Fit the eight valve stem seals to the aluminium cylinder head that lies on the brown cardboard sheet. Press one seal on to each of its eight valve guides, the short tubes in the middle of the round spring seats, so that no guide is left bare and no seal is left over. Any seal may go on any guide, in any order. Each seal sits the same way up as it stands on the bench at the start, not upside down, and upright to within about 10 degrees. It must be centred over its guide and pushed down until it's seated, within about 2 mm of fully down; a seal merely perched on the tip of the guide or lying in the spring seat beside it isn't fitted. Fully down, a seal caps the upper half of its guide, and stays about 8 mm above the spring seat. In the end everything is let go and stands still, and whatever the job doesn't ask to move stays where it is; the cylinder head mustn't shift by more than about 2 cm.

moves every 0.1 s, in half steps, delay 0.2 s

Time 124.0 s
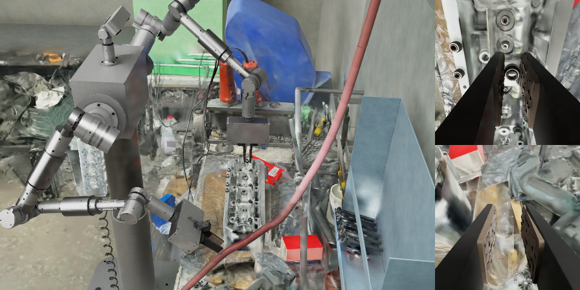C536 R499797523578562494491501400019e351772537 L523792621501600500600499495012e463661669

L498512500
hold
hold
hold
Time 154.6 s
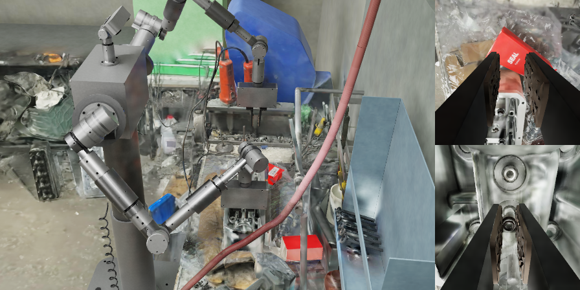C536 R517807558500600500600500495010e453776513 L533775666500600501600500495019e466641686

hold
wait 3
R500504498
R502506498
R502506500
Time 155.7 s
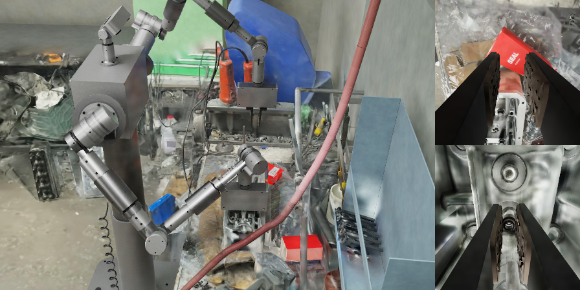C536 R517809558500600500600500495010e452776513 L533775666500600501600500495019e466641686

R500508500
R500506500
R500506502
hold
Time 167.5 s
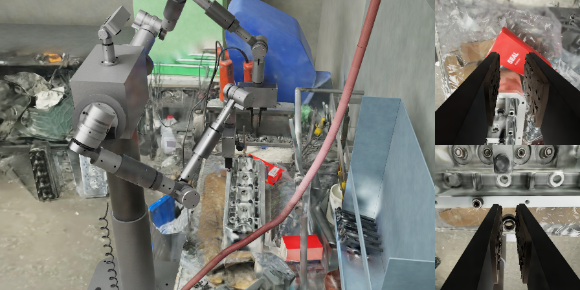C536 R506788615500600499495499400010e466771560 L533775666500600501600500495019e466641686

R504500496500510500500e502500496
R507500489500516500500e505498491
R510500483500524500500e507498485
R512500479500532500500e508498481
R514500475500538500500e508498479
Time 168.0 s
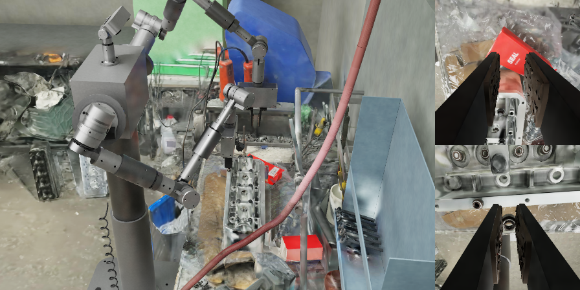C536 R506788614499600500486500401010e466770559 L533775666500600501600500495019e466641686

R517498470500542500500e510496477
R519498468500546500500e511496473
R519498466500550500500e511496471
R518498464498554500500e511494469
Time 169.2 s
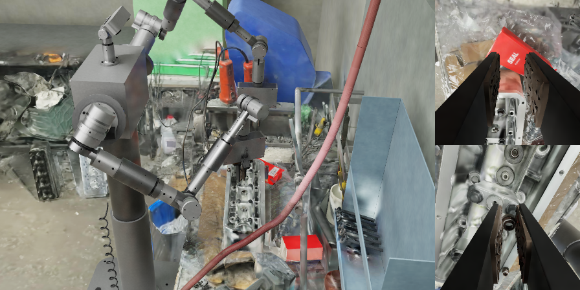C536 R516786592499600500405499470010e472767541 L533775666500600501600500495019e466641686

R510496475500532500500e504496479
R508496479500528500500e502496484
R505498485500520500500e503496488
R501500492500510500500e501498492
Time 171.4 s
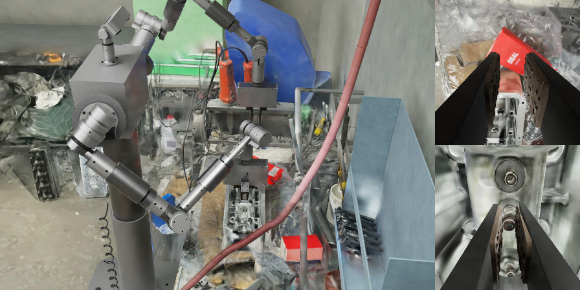C536 R519806585500600500400500505010e464773529 L533775666500600501600500495019e466641686

R498508500
R498508502
R500506502
R500506502
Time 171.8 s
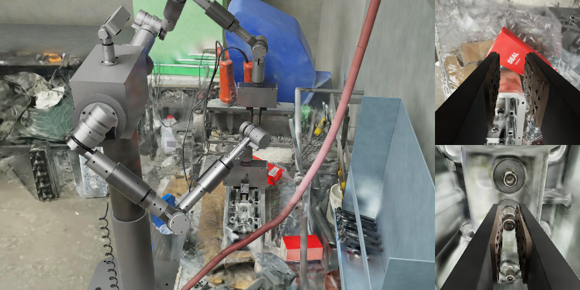C536 R519807585500600500400500505010e464773529 L533775666500600501600500495019e466641686

R498506500
R498502500
hold
hold
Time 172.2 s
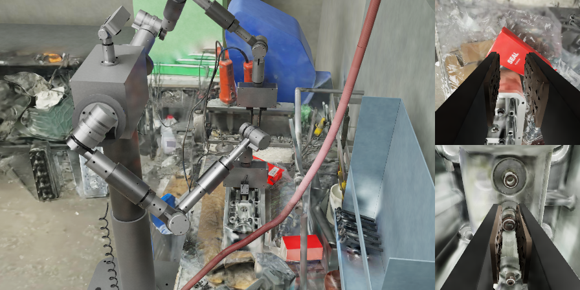C536 R519808585500600500400500505010e463774528 L533775666500600501600500495019e466641686

hold
R500500502
R503500506
R502500504
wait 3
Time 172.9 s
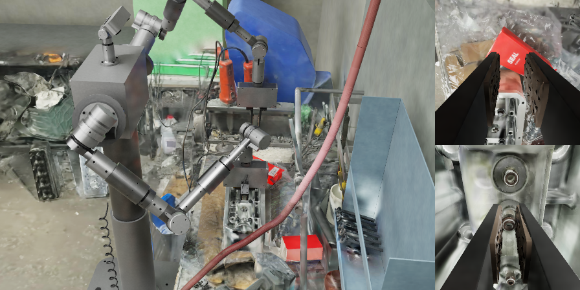C536 R519808586500600500400500505010e463774529 L533775666500600501600500495019e466641686

hold
R498502500
R496506500
R496504500
R498504500
R500506500
R500508500
R500508500
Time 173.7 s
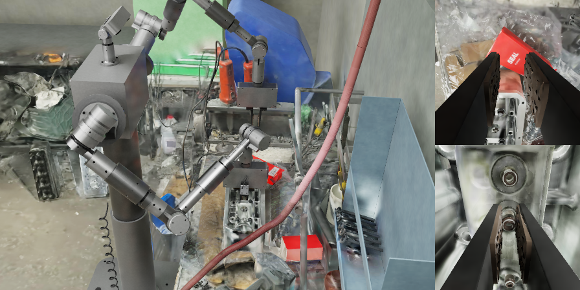C536 R519809586500600500400500505010e463774529 L533775666500600501600500495019e466641686

R500506500
R500506500
R500508498
R500506498
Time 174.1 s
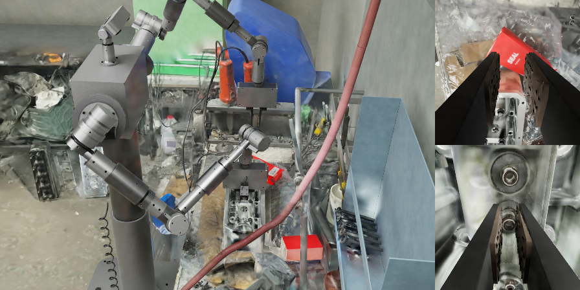C536 R519810586500600500400500505010e462774529 L533775666500600501600500495019e466641686

hold
hold
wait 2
R500500500500500500509
R500500500500500500509
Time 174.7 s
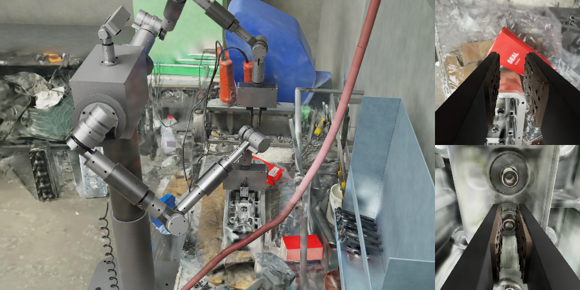C536 R519811586500600500400500505010e462775528 L533775666500600501600500495019e466641686

hold
hold
hold
hold
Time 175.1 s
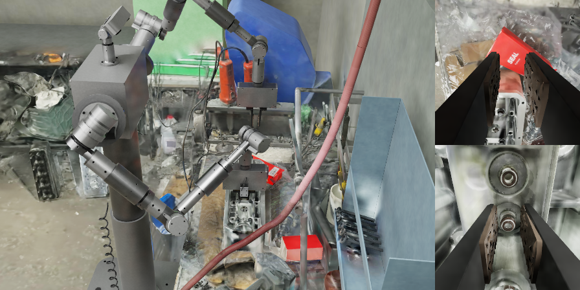C536 R519811586500600500400500505017e462775528 L533775666500600501600500495019e466641686

R502490500
R504480498
R501478494
R499478492
R500488496
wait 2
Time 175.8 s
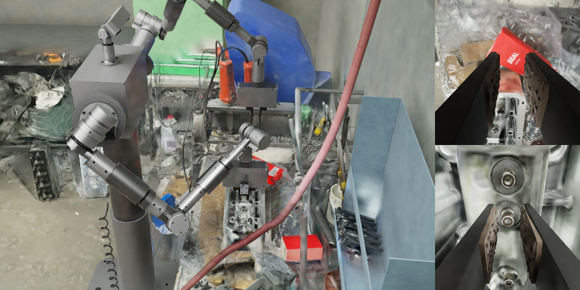C536 R519808585500600500400500505017e463774529 L533775666500600501600500495019e466641686

hold
R502468500e513490509
R504404500e539470524
R500360500e556454537
R498384498e545460532
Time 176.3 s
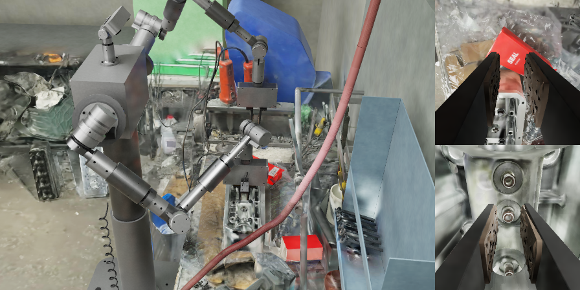C536 R519802585499600500400499505017e465772530 L533775666500600501600500495019e466641686

R498450500e520482514
R500492500
hold
hold
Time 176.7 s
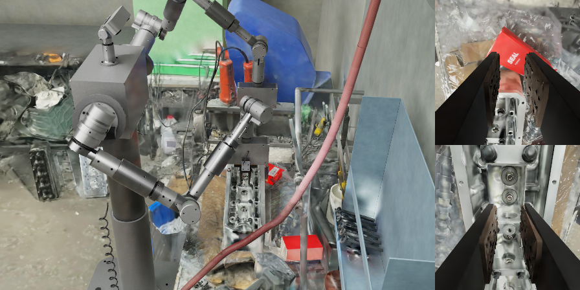C536 R519783584501600500400501505017e473765535 L533775666500600501600500495019e466641686

hold
R491506549e505498530
R463520654502500502500e509494592
R434528724e507488632
R434522680498498498500e501486608
R467508576e499492548
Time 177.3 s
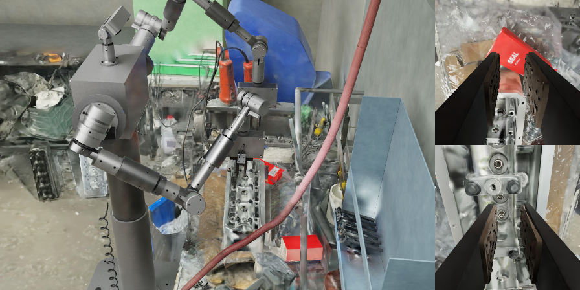C536 R514786605499600501400499507017e474765544 L533775666500600501600500495019e466641686

R495500513
hold
hold
hold
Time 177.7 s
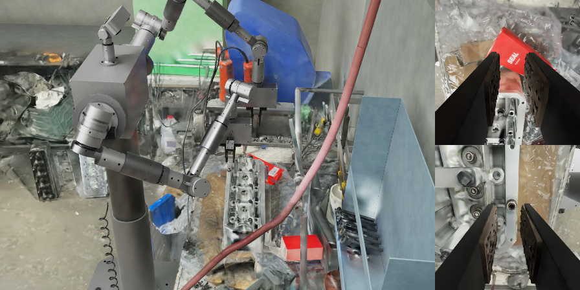C536 R507788623500600500400500505017e474764557 L533775666500600501600500495019e466641686

R498506500
R498510500
R498512500
R498512500e478518516
R498510500e474520521
R496510502
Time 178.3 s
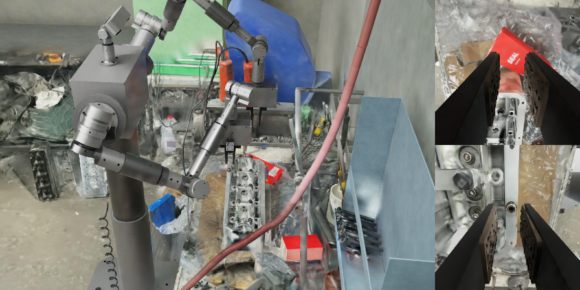C536 R508790622500600500400500506017e473765557 L533775666500600501600500495019e466641686

R498508502
R500506500
R498508500
R498508500e483512512
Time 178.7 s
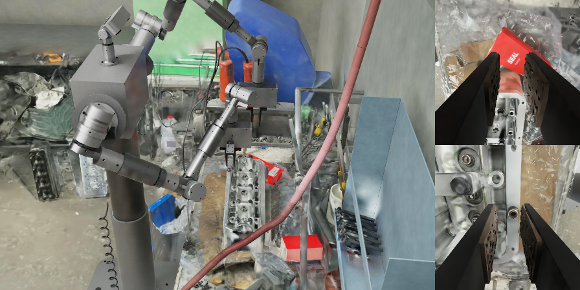C536 R508792622500600500400500506018e470767559 L533775666500600501600500495019e466641686

R500508500e481512514
R498508502
R498506500
R498506500
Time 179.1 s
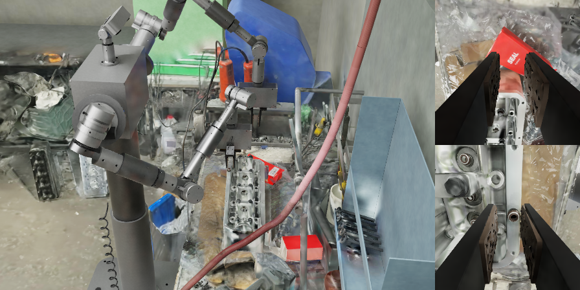C536 R508794622500600500400500506018e468769560 L533775666500600501600500495019e466641686

R498506500
R498506502
R498508502e485510512
R500504500e487508511
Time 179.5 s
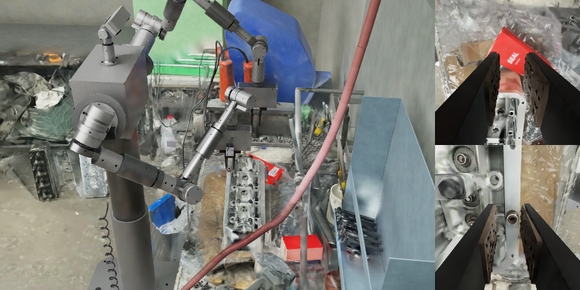C536 R507795622500600500400500506018e467770560 L533775666500600501600500495019e466641686

hold
hold
hold
R498502500
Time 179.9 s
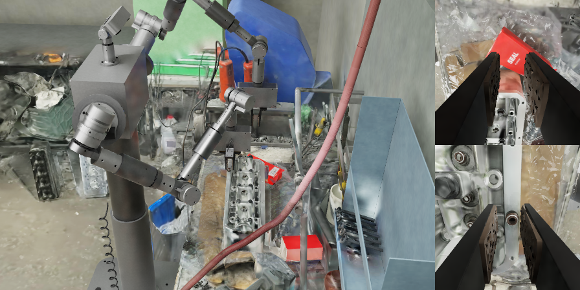C536 R507796622500600500400500506018e465771561 L533775666500600501600500495019e466641686

R494502503
R496504502
R496506502
R500508500
R502510498
R502510496e485510508
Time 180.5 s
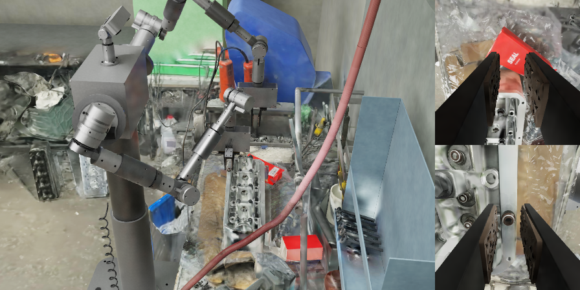C536 R506797623500600500400500506018e464771562 L533775666500600501600500495019e466641686

R502508498e483510510
R498506500
R498504500
R500502500500500500490
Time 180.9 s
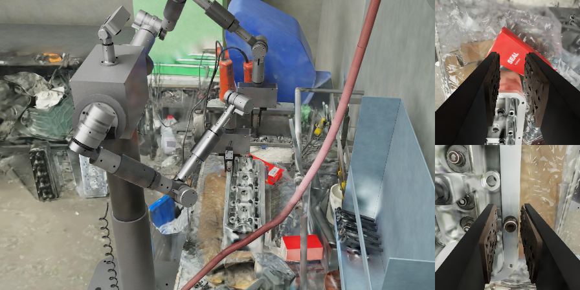C536 R507799622500600499400500506018e462773562 L533775666500600501600500495019e466641686

R500500500500500500490
hold
hold
hold
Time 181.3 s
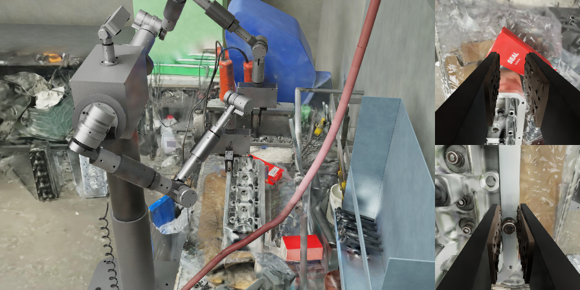C536 R506799622500600499400500506012e462773562 L533775666500600501600500495019e466641686

R498492502500500500504
R497484506
R498480504
R498480502
R500480502e498496516
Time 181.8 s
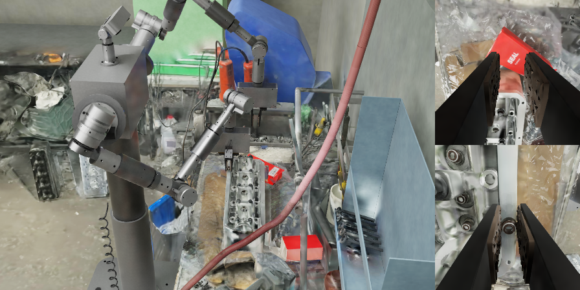C536 R506797622500600499400500505012e462772563 L533775666500600501600500495019e466641686

R500478500e498496518
R498478500
R500478500
R500478500
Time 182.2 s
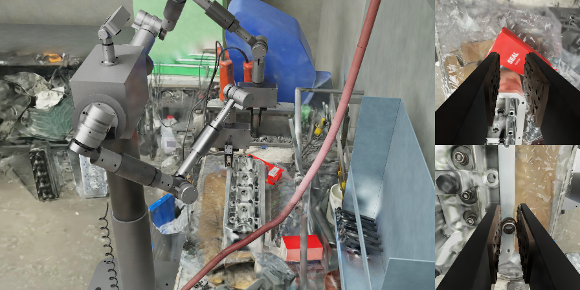C536 R506793623500600500400500506012e463771566 L533775666500600501600500495019e466641686

R500478500
R500488500
hold
hold
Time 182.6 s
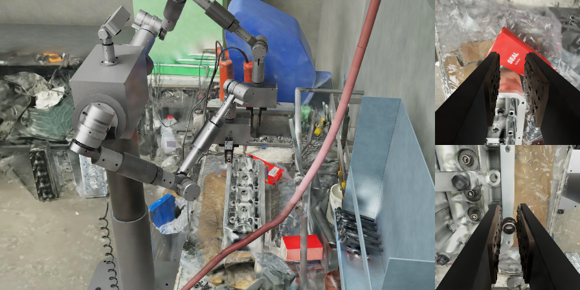C536 R506788622500600499400500506012e465769567 L533775666500600501600500495019e466641686

hold
R512500477502500502500e506502481
R539500410e517506430
R560500335502502502500e523510373
R559496285e517506333
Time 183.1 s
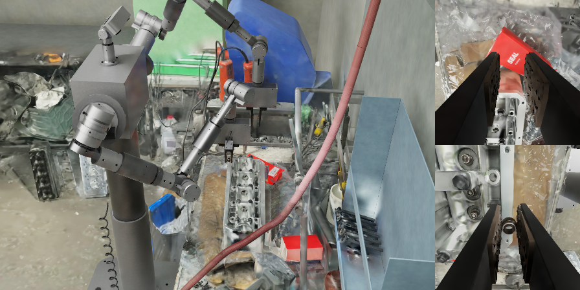C536 R507788619499600501400499504012e465769562 L533775666500600501600500495019e466641686

R541488273e502498325
R520484301496502498500e490490346
R505488373e488490401
R501496450e492496463
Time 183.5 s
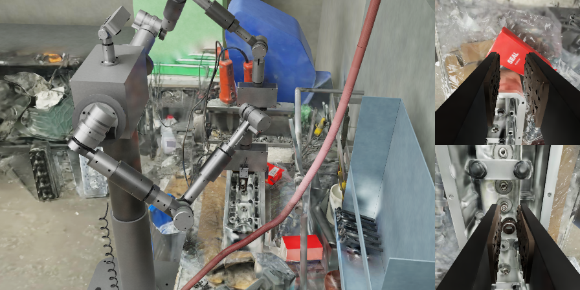C536 R518786575499600501400499506012e468770533 L533775666500600501600500495019e466641686

R501500492
hold
hold
hold
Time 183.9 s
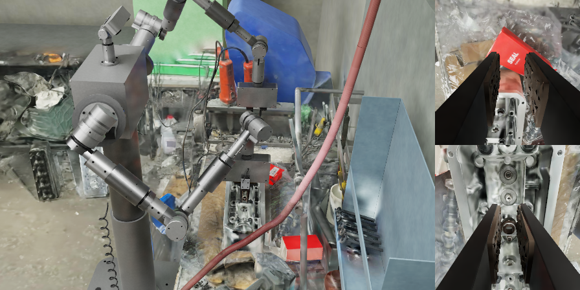C536 R518785563499600500400499507012e466769521 L533775666500600501600500495019e466641686

R502524500e487508493
R504582500e462526478
R502622498e443538470
R495602494e451530475
R494544497e477512488
R498508500
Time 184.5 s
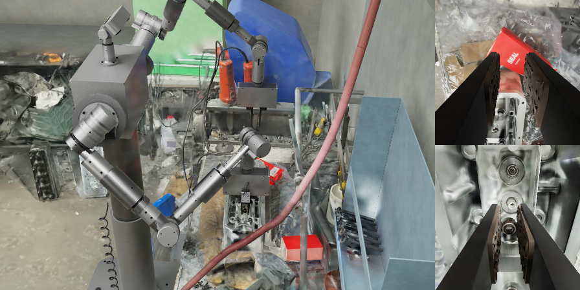C536 R519799565500600501400500505012e460773519 L533775666500600501600500495019e466641686

hold
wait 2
R500504500
R500506498
R500506498
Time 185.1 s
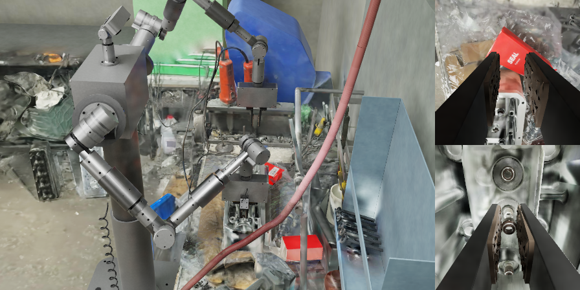C536 R518806564499600500400499506012e457775517 L533775666500600501600500495019e466641686

R500506500
R500506500
R500508498
R498508498
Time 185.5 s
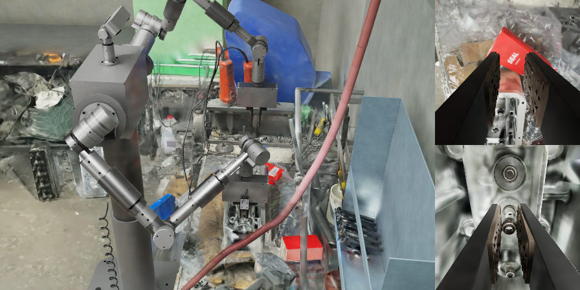C536 R518806564499600501400499506012e456775517 L533775666500600501600500495019e466641686

R498506498
R500506500
hold
hold
